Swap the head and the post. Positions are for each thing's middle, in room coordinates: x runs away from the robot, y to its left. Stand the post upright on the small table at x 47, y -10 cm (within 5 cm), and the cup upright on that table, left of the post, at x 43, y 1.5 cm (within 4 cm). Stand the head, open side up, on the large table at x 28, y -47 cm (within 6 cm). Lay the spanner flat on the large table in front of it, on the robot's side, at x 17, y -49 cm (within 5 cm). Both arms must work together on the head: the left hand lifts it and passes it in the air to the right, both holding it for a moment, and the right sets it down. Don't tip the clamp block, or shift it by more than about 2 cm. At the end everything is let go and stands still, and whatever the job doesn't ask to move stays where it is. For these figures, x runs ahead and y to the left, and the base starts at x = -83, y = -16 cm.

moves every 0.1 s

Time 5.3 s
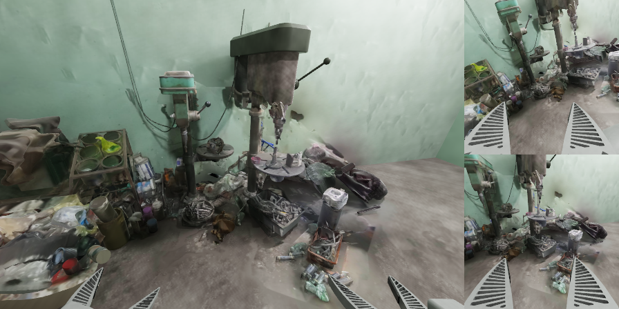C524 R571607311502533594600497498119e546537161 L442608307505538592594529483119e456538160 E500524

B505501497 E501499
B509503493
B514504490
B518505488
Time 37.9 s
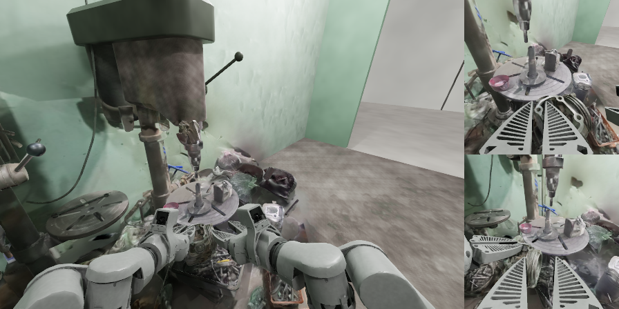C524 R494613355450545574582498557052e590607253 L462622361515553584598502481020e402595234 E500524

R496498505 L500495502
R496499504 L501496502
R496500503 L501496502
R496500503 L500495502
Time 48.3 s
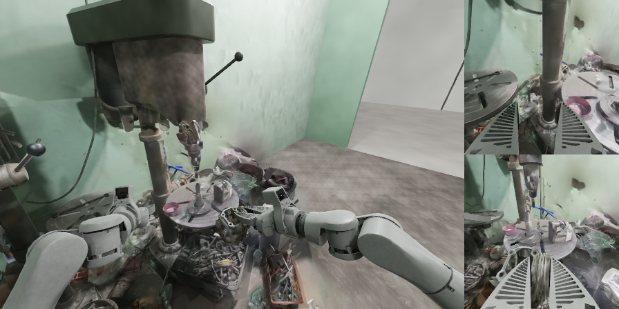C524 R510617379440542569575499566035e607595261 L415619381476551583596503526079e411602244 E500524

R508500506 L489502503499497500500e509505507
R509499508 L490504504499497500500
R510497510 L486504505499496500500
R510496510 L485504505499496500500
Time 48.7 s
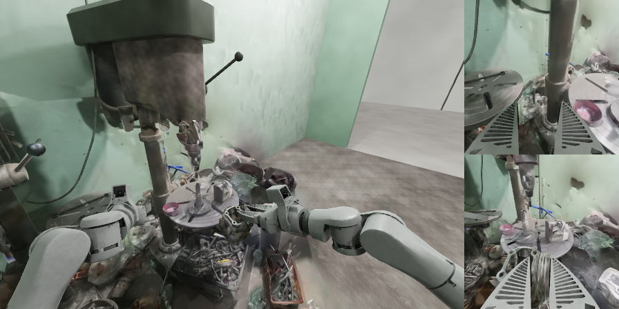C524 R513617381440542568575499566035e609594261 L411619382472551581595503530079e413603247 E500524

R510497510 L485503506499496500500
R510497510 L484502506499496500500
R511496511 L485502506499496500500
R508496508 L490502503
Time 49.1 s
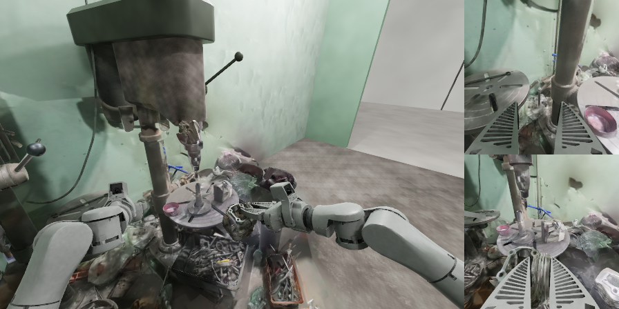C524 R516617384440542568575499566035e610593263 L406619385469552580594503535079e414603250 E500524

R507496510 L490503503499497501500e507503506
R507497511 L486504504499497501500e508503508
R508497513500502500490 L488505506499497499500
R508498513 L488504505499497499500
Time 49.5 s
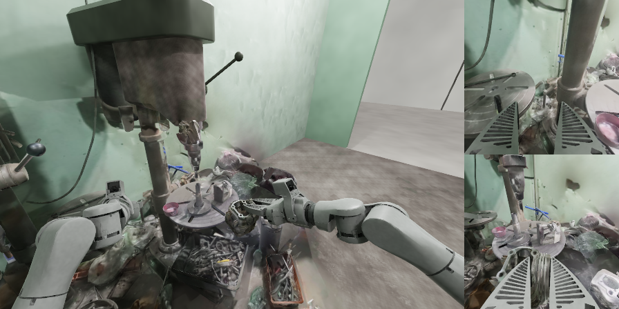C524 R519616388441542569576499565035e610592265 L401620387465552578592504539079e416603253 E500524

R508499513500502500490 L487504505499497500500
R507500512500502500490 L485504505498496501500
R507499512500502499490 L485502506499496500500
R506499509 L491502504
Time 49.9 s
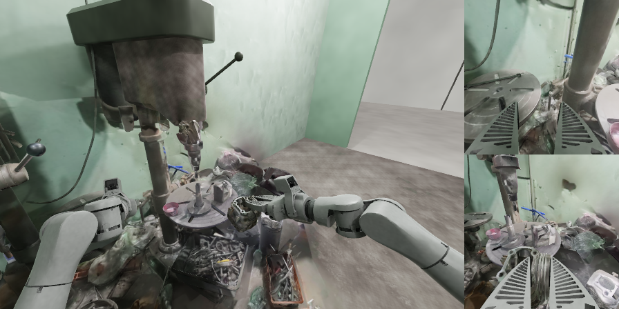C524 R521615391442542570577500564035e609592267 L397620389462552576590504543079e416603256 E500524

R507499510500502499490 L490503503499498500500
R507501511 L488503505499497500500e507501510
R508500513500503500490 L485502506499496500500e508501512
R508499513e493503505 L490504506499497500500
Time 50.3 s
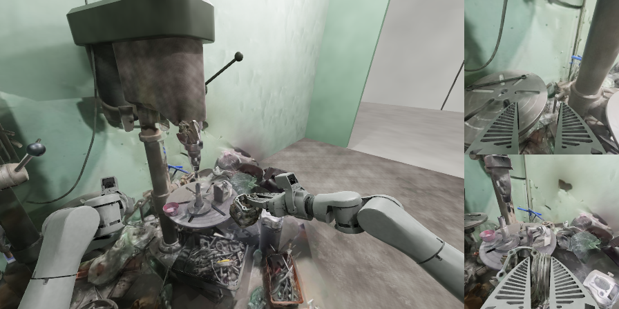C524 R523615396444542572579499562035e608592269 L391621391458553574588505547079e418603259 E500524

R508499513500502500490 L488504506499497500500
R509499514500502500490 L488503506499497500500
R508499513500502499490 L487502506499497500500
R506500509 L490502504
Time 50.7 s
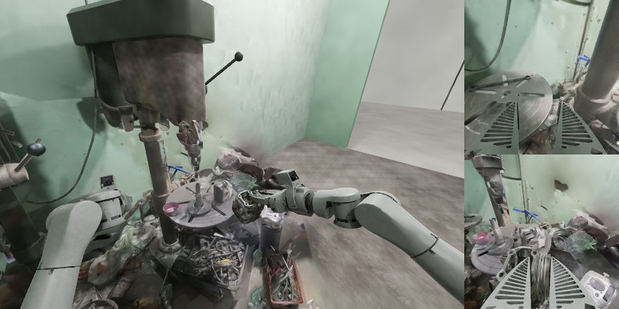C524 R525614400446542573580499560035e606593271 L387622393455553572586505550079e418602262 E500524

R506499509500502500490 L489502504499497500500e507501509
R508500512 L486502504499496500500e508500511
R508499513500503499490 L490504506499497499500
R507498513 L489504506499497500500
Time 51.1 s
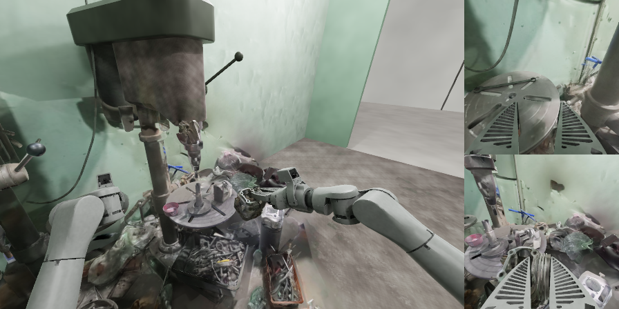C524 R527614404448542574582499558035e605593273 L382622395451554569584506555079e419602266 E500524

R507499513500502500490 L487502506499497500500
R509499513500502500490 L487502506499497500500
R508498513500502500490 L486502506499496500500
R505498509 L490501504e506500508
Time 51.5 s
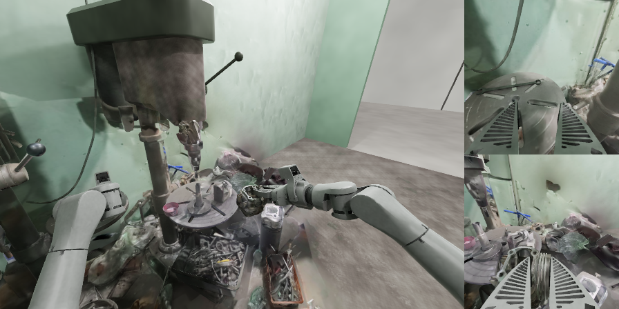C524 R530614408450542576583500556035e603592275 L377622397448554566581507558079e419600270 E500524

R505498509500502500490 L490501504500498500500e506500508
R506499511 L492505505499498499500
R508500513500502499490 L489505506499497500500
R508499513500503499490 L487502507500496500500
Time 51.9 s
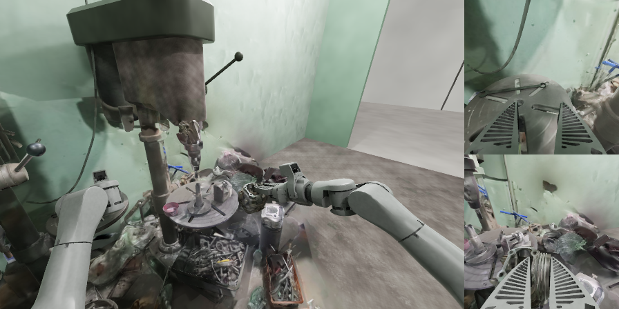C524 R531613412451542577584499554035e602592278 L372623399445554564579507561079e420599273 E500524

R507498513 L487502506499496500500
R508499513500502500490 L487502506499497500500
R508499513 L487501506499497500500
R505499509500502500490 L491501504e505498509
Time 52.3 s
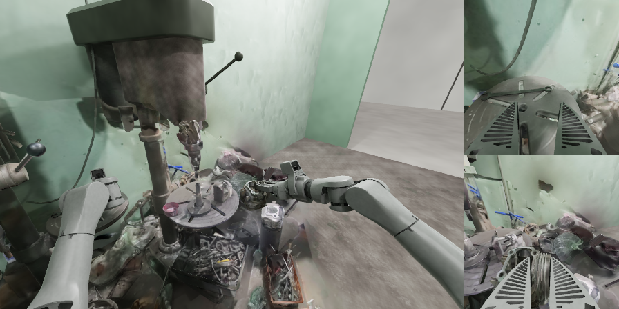C524 R534613416453542577585500552035e601591280 L368624401443555561576507565079e420597277 E500524

R505496510 L491501505499498500500e506498510
R507497512501502499490 L493505506499497499500
R508498513500502499490 L490504506499497500500
R507498513500502500490 L487502506499497500500
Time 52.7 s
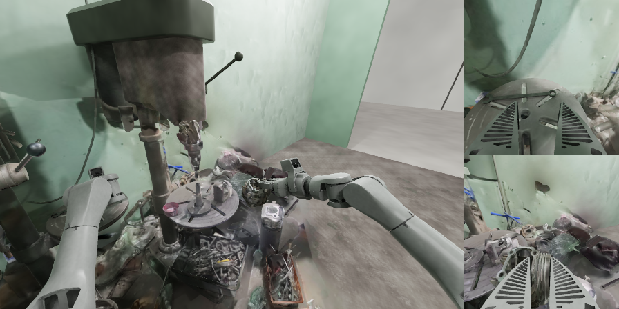C524 R536612420455542579587499550035e600591283 L363624403440555558573508568079e421595281 E500524

R508498513500502500490 L486502506499497500500
R507498512500502500490 L487501506500496500500
R507496512 L488501505500496500500
R505497510501502500490 L491501504
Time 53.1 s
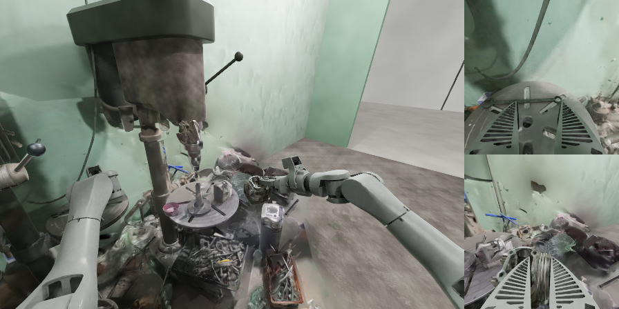C524 R538612424457542580588500548035e598590285 L358625406437555555570508571079e420593285 E500524

R505497509e493501504 L491501503499498500500
R505498509500502500490 L491501503e505495510
R506499508 L491501504499498500500e506496510
R505499508 L498504505499498499500
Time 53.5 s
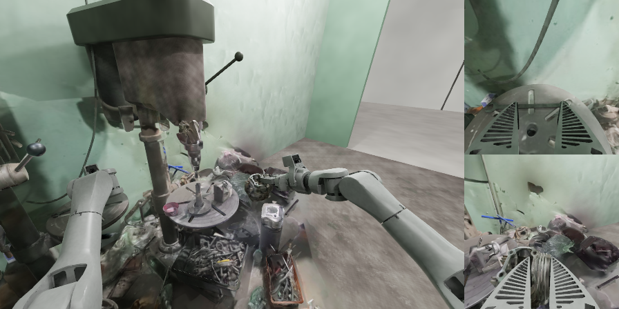C524 R539611427458542581589500546035e596590287 L354625407435555553567509573079e421591288 E500524

R505499508500501499490 L497503505
R504499506 L495502503
R504499506501501500490 L494502502500498500500
R504500506 L495501502
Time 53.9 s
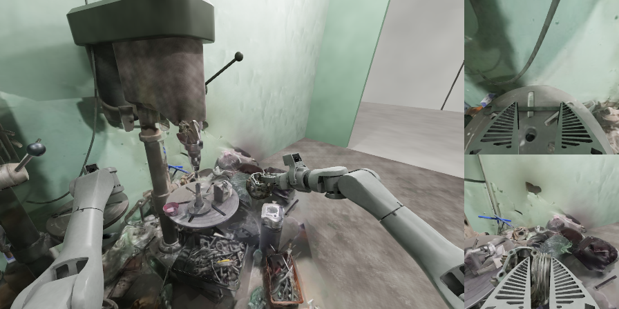C524 R540611429459542581589499545035e596590288 L352625408435555552566509575079e421589290 E500524

R503499505500501500490 L496501502
R503499505 L495502501499499500500
R504498505 L495502501
R504500505500501499490 L496501502499498500500
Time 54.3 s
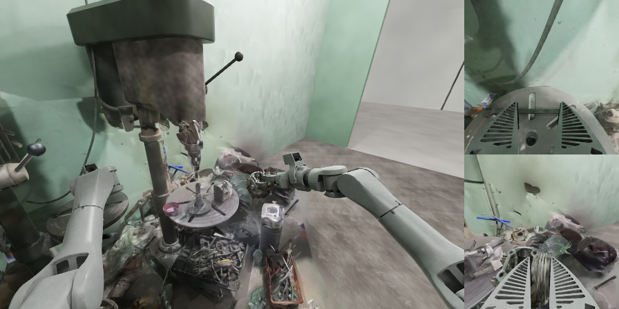C524 R541611431460542582590499544035e595589289 L351625409434556550565509576079e420587291 E500524

R503500505 L496501502e504496507
R504500505500501500490 L496500502
R505499505 L499502504
R504498505500501500490 L498503503500499500500
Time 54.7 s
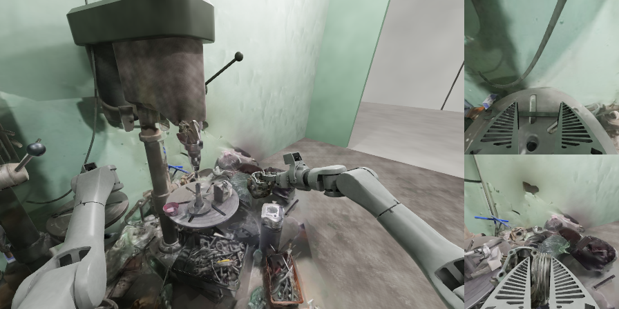C524 R542612432461542582590499544035e595589290 L349625410433556549564510576079e421586293 E500524

R503497506 L496502502
R503498505 L497502502
R502499503 L499501501
R501498502
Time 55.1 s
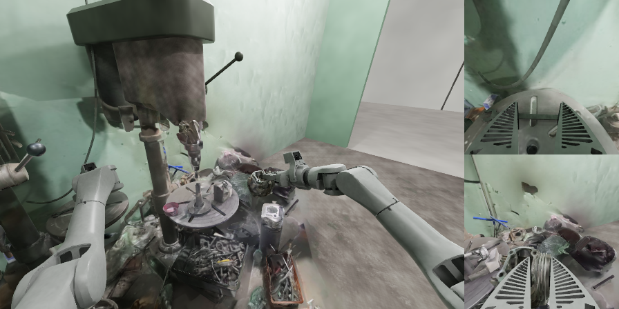C524 R542611433461542582590500543035e594588290 L348626410432555548563510577079e420585294 E500524

R501498501
R501499501
R501499501
R502499501
R502499501
R501499501
R501499501
R502499501
R502499501
R501499501
R501499501
R502499501 L499502501499499499500
R502499501 L498504503499498499500
R501499501 L496503503
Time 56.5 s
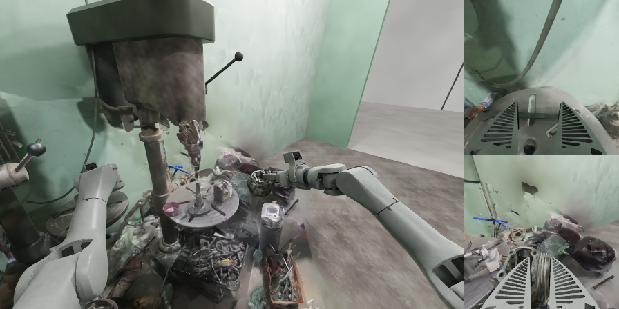C524 R542611433461542582590500543035e594588290 L348627411432557547562510577079e420583296 E500524

R501499501 L495502502501498500500
R502499501 L495502502501498501500
R502499501 L496500501
R501499501 L498501501
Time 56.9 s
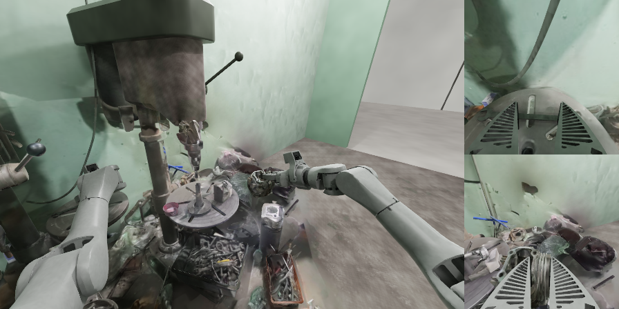C524 R542611433461542582590500543035e594588290 L347628412431556546561510578079e420582297 E500524

R501499501 L497502501500498500500
R502499501 L497502501
R502499501 L497501502
R501499501 L497502501
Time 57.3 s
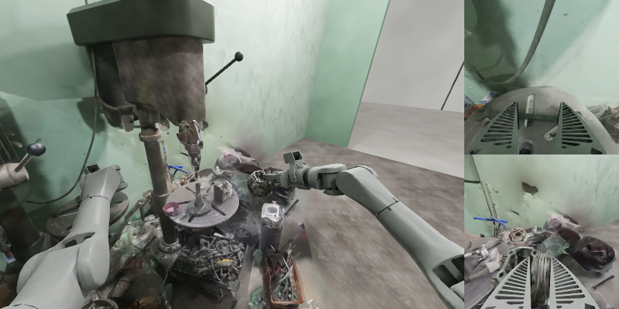C524 R542611433461542582590500543035e594588290 L347630413431557545560510579079e420581298 E500524

R501499501 L497503500
R502499501 L498502500
R502499501 L498502500
R501499501 L498504500
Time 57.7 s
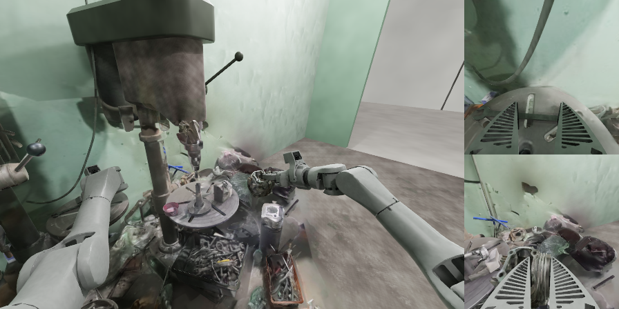C524 R542611433461542582590500543035e594588290 L346631413431556545560510579079e420580298 E500524

R501499501 L499504499
R502499501 L500503499
R502499501 L500500500 B500500500
R501499501 L500500500
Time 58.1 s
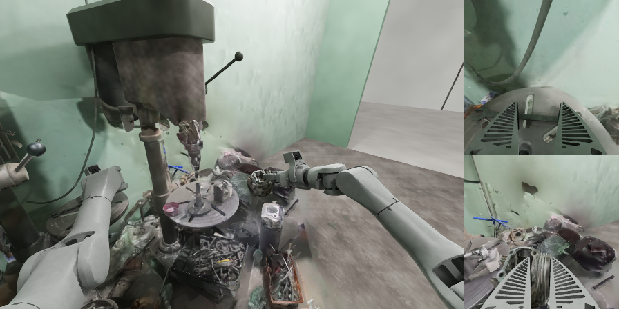C524 R542611433461542582590500543035e594588290 L347630413431556546560510579079e420580298 E500524

R501499501
R502499501 L499502498
R502499501 L499496499
R501499501 L499490499
R501499501 L500486499
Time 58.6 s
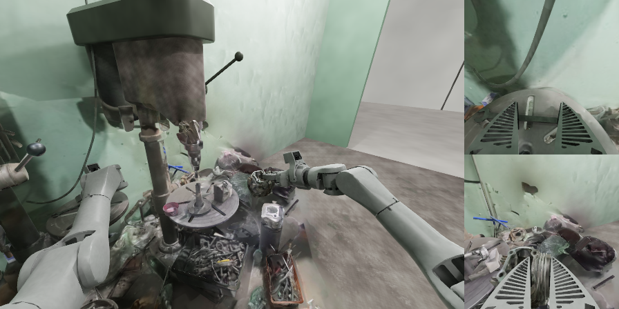C524 R542611433461542582590500543035e594588290 L346628413431556545560510579079e420580299 E500524

R502499501 L500485499
R502499501 L500491500
R501499501 L500497500
R501499501
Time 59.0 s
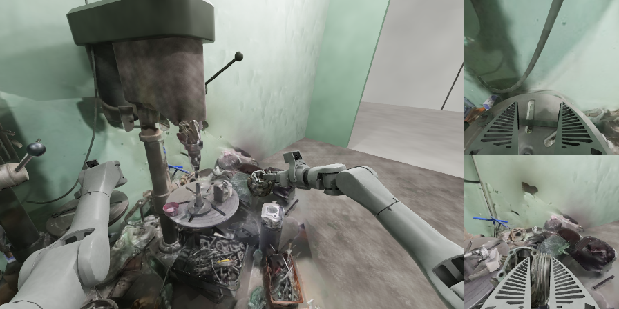C524 R542611433461542582590500543035e594588290 L347625413431556545560510579079e420580299 E500524

R502499501
R502499501
R501499501
R501499501
R502499501
R502499501
R501499501
R501499501
R502499501
R502499501
R501499501 L499502499
R501499501 L499504499500501500500
R502499501 L499506499
R502499501 L498507499500502500500
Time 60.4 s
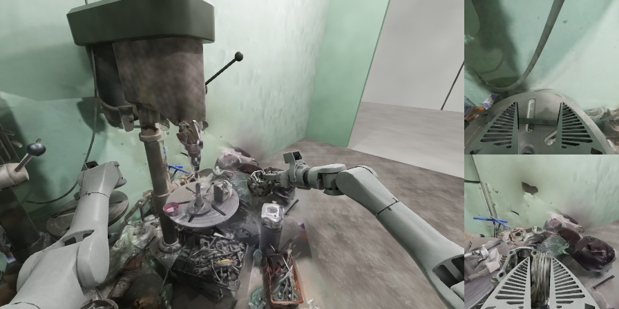C524 R542611433461542582590500543035e594588290 L346626413431556546561510579079e420580298 E500524

R501499501 L499505499
R501499501 L498505498
R502499501 L499507499
R502499501 L499507499500502500500
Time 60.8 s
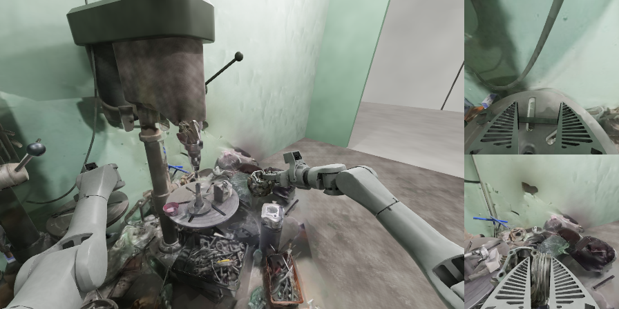C524 R542611433461542582590500543035e594588290 L346628413432556547562510578079e420581297 E500524

R501499501 L499506500
R501499501 L499505499
R502499501 L499505499
R502499501 L499506500
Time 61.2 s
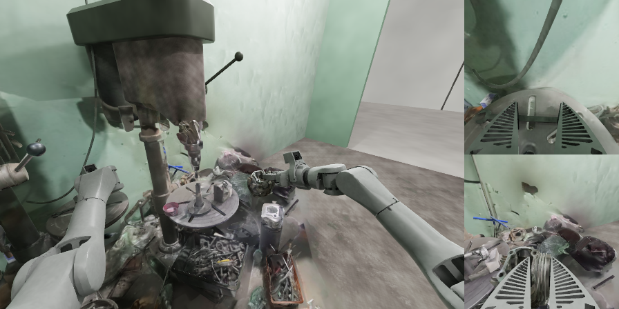C524 R542611433461542582590500543035e594588290 L346629412432556547562509578079e419582296 E500524

R501499501 L499505500
R501499501 L500504500
R502499501 L500504500
R502499501 L500504501
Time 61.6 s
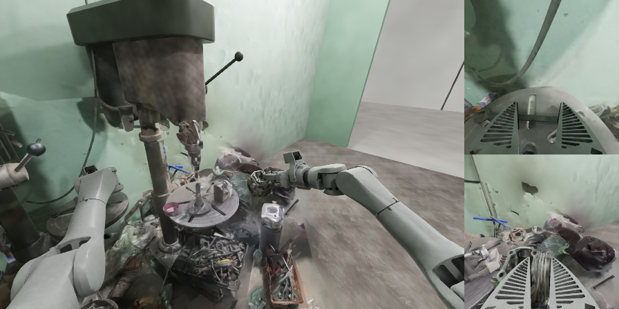C524 R542611433461542582590500543035e594588290 L345630412432556547562509578079e419582296 E500524

R501499501 L500505501
R501499501 L500503501
R502499501
R502499501
R501499501
R501499501
R502499501
R502499501
R501499501
R501499501
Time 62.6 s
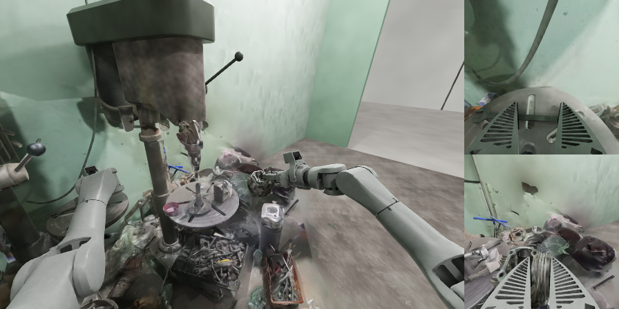C524 R542611433461542582590500543035e594588290 L345631413432556548562509578079e419582296 E500524

R502499501
R502499501
R501499501
R501499501
R502499501 L503501497499502501500
R502499501 L506501495
R501499501 L508502493500505500500
R501499501 L511502492500507499500
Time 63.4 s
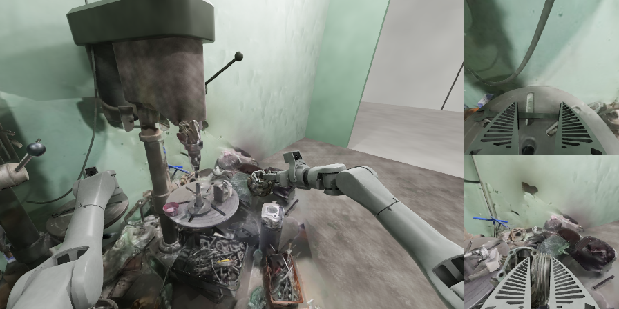C524 R542611433461542582590500543035e594588290 L348630411435555551566509574079e419586292 E500524

R502499501 L509503490499507500500
R502499501 L509503490499507500500
R501499501 L510504490499507500500
R501499501 L510504490499507500500
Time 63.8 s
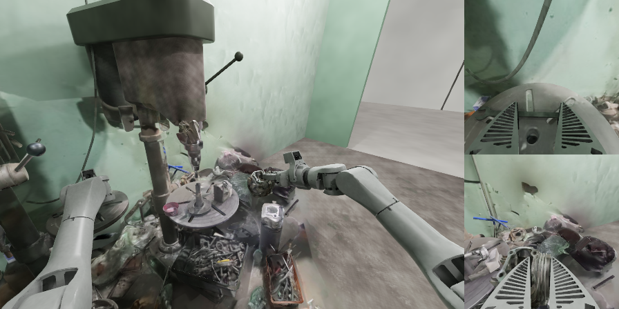C524 R542611433461542582590500543035e594588290 L351630408440555558573509568079e417591285 E500524

R502499501 L510505490499508500500
R502499501 L510505489499508500500
R501499501 L509505488498508500500
R501499501 L509505488498508500500
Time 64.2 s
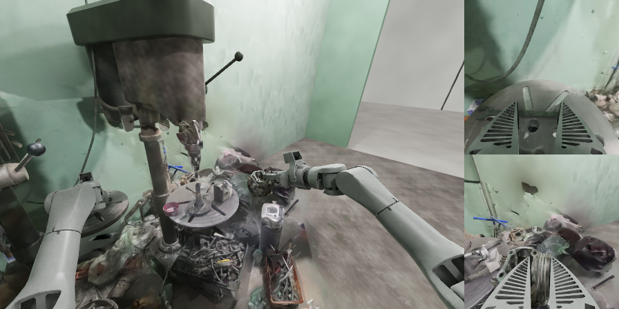C524 R542611433461542582590500543035e594588290 L354629405446555564580510559079e414594277 E500524

R502499501 L508506487499508500500
R502499501 L508506487499508499500
R501499501 L507506486498508499500
R501499501 L507506486498509500500
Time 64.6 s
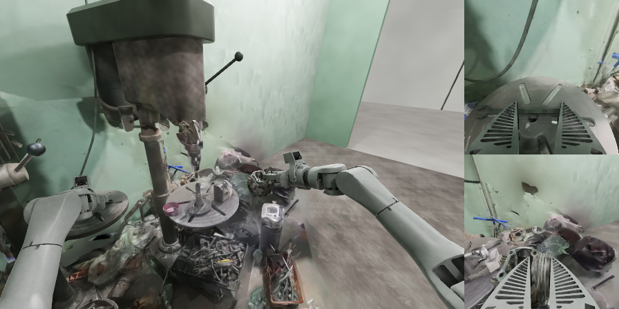C524 R542611433461542582590500543035e594588290 L356629401455555570587509549079e409595269 E500524

R502499501 L507506486498509500500
R502499501 L506506485498508500500
R501499501 L505506485499508500500
R501499501 L505504485499508500500
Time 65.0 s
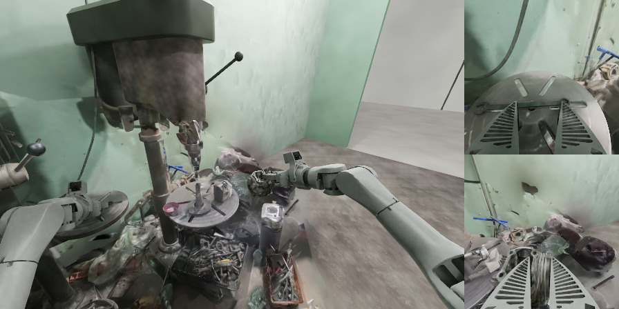C524 R542611433461542582590500543035e594588290 L359631396464556575592509538079e404594260 E500524

R502499501 L504501487499508501500
R502499501 L504501488499508501500
R501499501 L503501487500508500500
R501499501 L503501486500509500500
